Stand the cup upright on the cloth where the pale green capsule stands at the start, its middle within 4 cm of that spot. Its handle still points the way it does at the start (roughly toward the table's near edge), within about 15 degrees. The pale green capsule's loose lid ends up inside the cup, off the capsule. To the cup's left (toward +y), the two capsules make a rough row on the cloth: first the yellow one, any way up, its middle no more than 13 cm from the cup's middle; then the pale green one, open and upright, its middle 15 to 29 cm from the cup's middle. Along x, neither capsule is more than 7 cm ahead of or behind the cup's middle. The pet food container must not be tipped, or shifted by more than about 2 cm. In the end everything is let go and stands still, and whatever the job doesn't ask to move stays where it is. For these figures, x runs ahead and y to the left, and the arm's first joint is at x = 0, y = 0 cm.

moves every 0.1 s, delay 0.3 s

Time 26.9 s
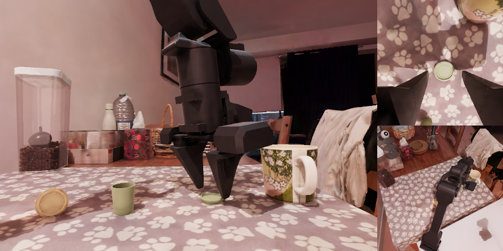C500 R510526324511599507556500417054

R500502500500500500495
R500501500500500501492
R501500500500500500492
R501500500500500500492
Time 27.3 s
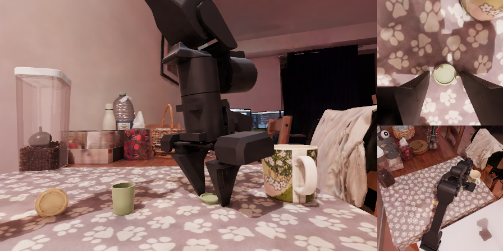C500 R510528325511599507556500417048

R499501500500500500492
R500499501500500500492
R500500499500500500492
R500500500500500500492
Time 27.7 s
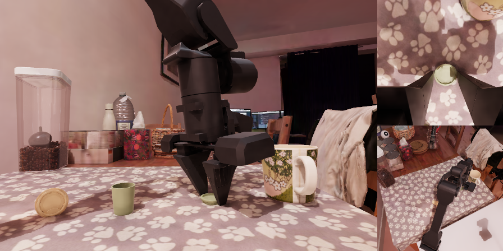C500 R510528325510599507556500417036

R500500500500500500495
R501500500500500500495
R503488500500500499506
R505477501
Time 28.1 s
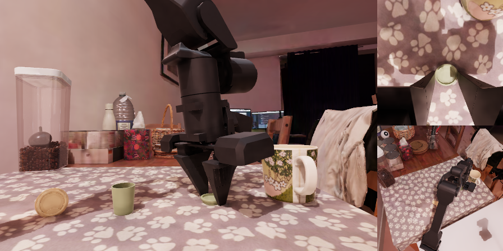C500 R510528325510599507556500417032

R514461503502500497500
R520454504503500496500
R520458503503501495500
R516467503503501495500
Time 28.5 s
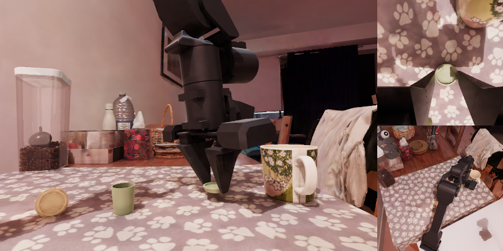C500 R511522325511599508556500417032

R508485502502500497500
R503495500
R500501499
hold
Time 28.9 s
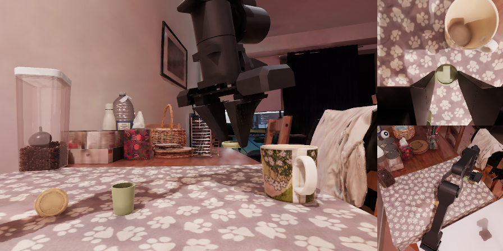C500 R519507327519598512555500416032

R511496503502500497500
R534488509505501491500
R553481511508501486500
R547482508507501488500
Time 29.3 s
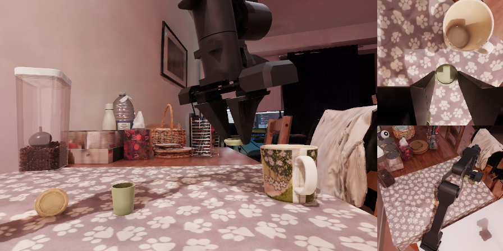C500 R520507327519597512555500417032

R522492504503500494500
R505499502
R500502500
hold
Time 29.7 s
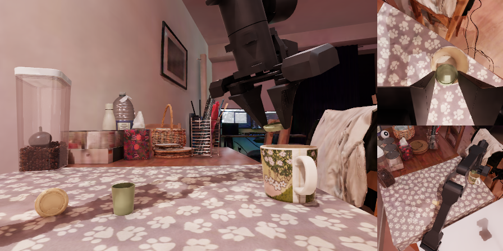C500 R537502330533592520554498416032

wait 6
R503505499500501501500
R506509498
R507511498499501502500
R507512499
